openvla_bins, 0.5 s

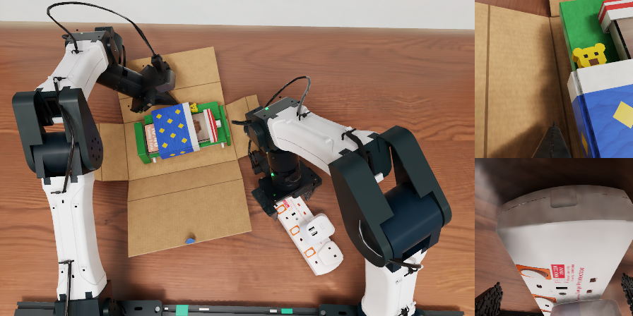R 114 103 724, 21 69 70, 86 -47 21, 85. L -165 -140 831, 72 27 64, 1 92 -40, 0. Camera 750, -1 -39 -92

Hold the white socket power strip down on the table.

135 145 145 123 131 128 215 128 128 128 128 128 128 0
